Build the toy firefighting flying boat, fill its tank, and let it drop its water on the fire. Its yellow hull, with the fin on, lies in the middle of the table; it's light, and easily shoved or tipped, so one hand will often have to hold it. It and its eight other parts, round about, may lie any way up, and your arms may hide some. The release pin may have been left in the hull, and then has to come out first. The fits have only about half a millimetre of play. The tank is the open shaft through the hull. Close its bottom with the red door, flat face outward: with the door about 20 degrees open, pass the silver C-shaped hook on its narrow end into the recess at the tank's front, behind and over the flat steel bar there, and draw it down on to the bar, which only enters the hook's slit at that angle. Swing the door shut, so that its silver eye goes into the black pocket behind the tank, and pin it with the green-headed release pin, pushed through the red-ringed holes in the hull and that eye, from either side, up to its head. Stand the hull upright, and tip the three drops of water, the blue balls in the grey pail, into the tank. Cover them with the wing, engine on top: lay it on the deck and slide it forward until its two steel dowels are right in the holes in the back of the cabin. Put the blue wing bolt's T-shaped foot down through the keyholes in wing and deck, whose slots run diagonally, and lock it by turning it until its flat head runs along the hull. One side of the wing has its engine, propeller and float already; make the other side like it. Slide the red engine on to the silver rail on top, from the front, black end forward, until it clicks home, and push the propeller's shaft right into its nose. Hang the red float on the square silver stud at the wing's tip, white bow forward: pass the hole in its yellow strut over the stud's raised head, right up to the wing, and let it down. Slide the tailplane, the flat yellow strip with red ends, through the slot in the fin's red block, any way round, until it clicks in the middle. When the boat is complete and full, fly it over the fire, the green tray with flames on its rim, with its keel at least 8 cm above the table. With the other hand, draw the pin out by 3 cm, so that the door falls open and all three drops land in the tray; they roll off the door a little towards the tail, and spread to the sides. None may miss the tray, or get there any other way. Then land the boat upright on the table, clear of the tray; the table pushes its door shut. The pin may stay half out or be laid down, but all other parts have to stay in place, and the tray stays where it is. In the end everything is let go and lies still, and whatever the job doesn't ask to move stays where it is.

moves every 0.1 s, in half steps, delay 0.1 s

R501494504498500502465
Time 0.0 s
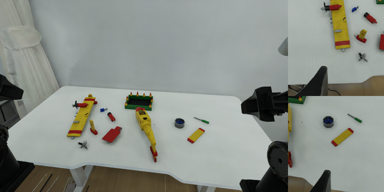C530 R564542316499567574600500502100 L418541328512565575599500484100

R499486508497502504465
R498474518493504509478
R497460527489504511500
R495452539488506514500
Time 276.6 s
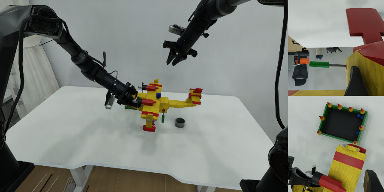C530 R531553409465585539594531517021 L498588382580559488517497599044

R541518487503506494500 L524542422494520499490
R531516492503506494500 L518538435494516499490
R518528500506502497500 L510548440494514501490
R509540505 L505556447492512501490
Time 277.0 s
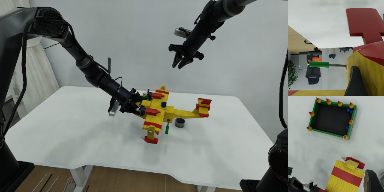C530 R535556407468586540595529514021 L502592374579558482525496597044

R505558507506498501500 L497560462492508501490
R499566510 L488562471492506501490
R499576510 L477556481494504501490
R501582510502500502500 L470552486494504501490
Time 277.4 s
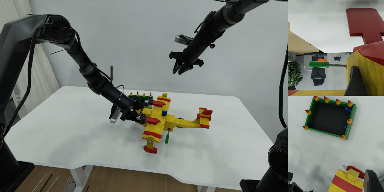C530 R535565406466584541594530516021 L502600372579558480527496596044

R507582507 L466550488492504501490
R513582504502504500500 L464550487492504501490
R518580500501506496500 L466550486492504499490
R522580497501508494500 L472550486492504499490
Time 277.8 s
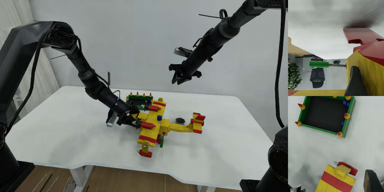C530 R536577406465584542594531516021 L497606373578559481526496596044

R524576495501506492500 L478548485492504497490
R524568495499506492500 L482542484492504497490
R522556495499506492500 L486534484492506497490
R522548495499506492500 L489526481491506495490
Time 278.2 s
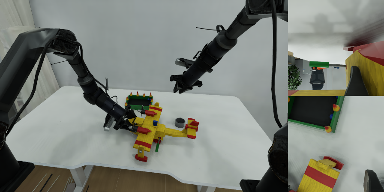C530 R539586404469585543595528514021 L494613374578560481526497596044

R519540493499506494500 L491522479493506495490
R517536494499504494500 L493520475493506495490
R513532494497504494500 L495518474491506495490
R514532496497504494500 L495516476491504495490
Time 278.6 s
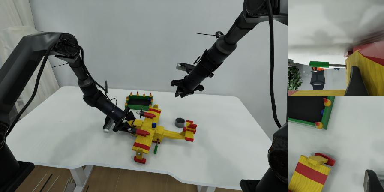C530 R541590403471586543596526512021 L493616375578560481527496596044

R512526496 L495512476491504495490
R511526494 L495512476491504495490
R511528494 L495516476490504497490
R511526494497504496500 L495516476490504497490
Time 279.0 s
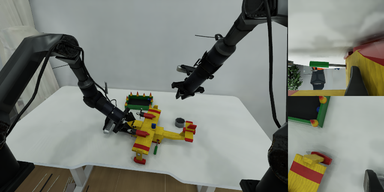C530 R542592403473586543596525512021 L493616375578559481527495596044

R510522497 L495514476490504497490
R508516497 L493514475492504499490
R506516497 L493514475492504499490
R506516497 L493514475492504499490
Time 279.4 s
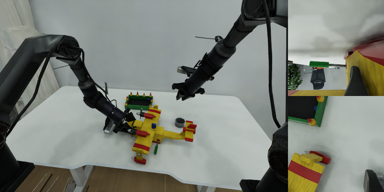C530 R543593403473586543596525511021 L493617375579559481527495596044

R506516497 L493514475490504499490
R504512497 L493512477492504499490
R502508498 L493510481494504501490
L496508484
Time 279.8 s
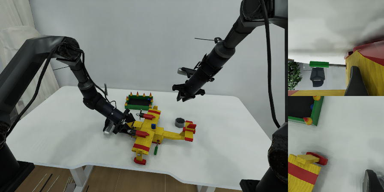C530 R544595402475587543597524510021 L493617374579557480526498596044

L496506486
L496506488
L497504490
L497504492
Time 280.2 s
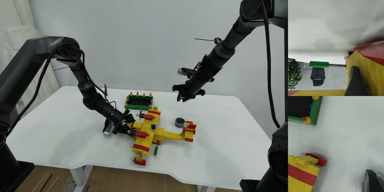C530 R544595402475587542597523510021 L493617373579557479527498596044

L497504494
L497504496
L498504498
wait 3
L500502498500500500514
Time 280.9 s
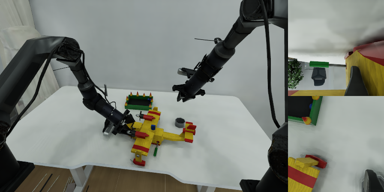C530 R544595402475587542597523510021 L493617373579557478527499596044

L500502498500500500511
L500502500500500500509
L501502506
L499502508
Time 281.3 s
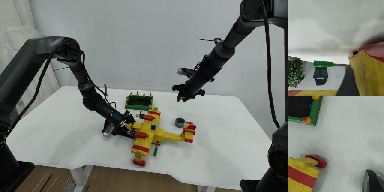C530 R544595402475587542597523510021 L492617371579557477528499596055

L501502506
L485492510
L472482514
L448466519
L430450523
L440452520
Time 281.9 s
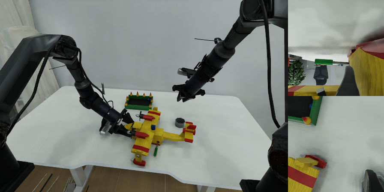C530 R544595402475587542597523510021 L486614373579557477529499596055

L455462514
L477478507
L490486501
L494490501
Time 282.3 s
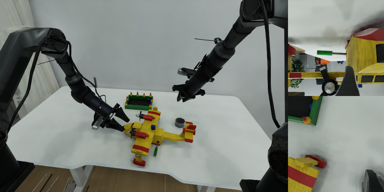C530 R544595402475587542597523510021 L481610375579557477529498596055

L496492503
L497492504
L497492504
L498494502
L498496502
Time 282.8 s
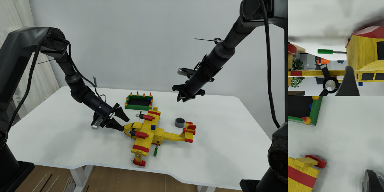C530 R544595402475587542597523510021 L481610375579557477529498596055

hold
hold
hold
hold
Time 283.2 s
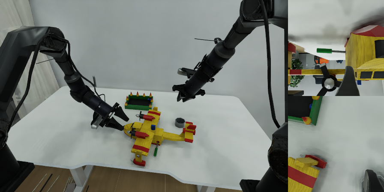C530 R544595402475587542597523510021 L480609375579557478528499596055

hold
hold
hold
hold
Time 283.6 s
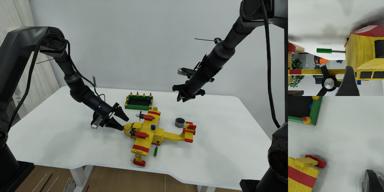C530 R544595402475587542597523510021 L480609375579557478528499596055

hold
hold
hold
hold
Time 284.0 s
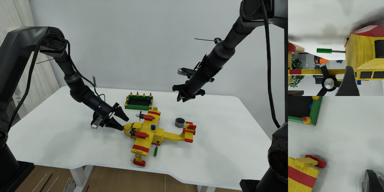C530 R544595402475587542597523510021 L480609375579557478528499596055

hold
hold
hold
hold
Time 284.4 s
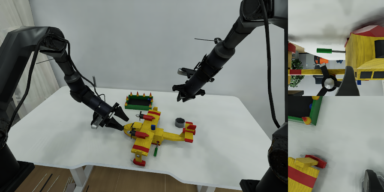C530 R544595402475587542597523510021 L480609375579557478528499596055

done
